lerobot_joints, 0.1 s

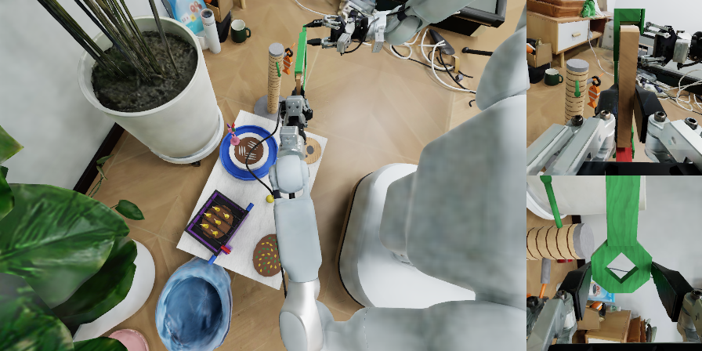R joints -68 -21 -27 103 2 15 55, 441 -505 483, 96 21 -20, 22 -6 97, 54. L joints 24 -68 32 -103 -53 19 13, 401 -268 507, 18 -98 -11, -96 -20 21, 12. Camera 357 189 1068, 10 -27 -96, -94 -33 0
{"right_j1.pos": -67.8, "right_j2.pos": -20.5, "right_j3.pos": -26.5, "right_j4.pos": 102.7, "right_j5.pos": 1.8, "right_j6.pos": 15.1, "right_j7.pos": 55.0, "right_grip.pos": 54, "left_j1.pos": 23.6, "left_j2.pos": -67.8, "left_j3.pos": 32.0, "left_j4.pos": -102.5, "left_j5.pos": -53.0, "left_j6.pos": 19.1, "left_j7.pos": 12.8, "left_grip.pos": 12}

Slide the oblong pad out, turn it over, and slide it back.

{"right_j1.pos": -67.8, "right_j2.pos": -20.6, "right_j3.pos": -26.6, "right_j4.pos": 102.6, "right_j5.pos": 2.0, "right_j6.pos": 15.1, "right_j7.pos": 55.0, "right_grip.pos": 13, "left_j1.pos": 24.5, "left_j2.pos": -63.8, "left_j3.pos": 30.8, "left_j4.pos": -105.5, "left_j5.pos": -54.1, "left_j6.pos": 19.0, "left_j7.pos": 14.0, "left_grip.pos": 0}
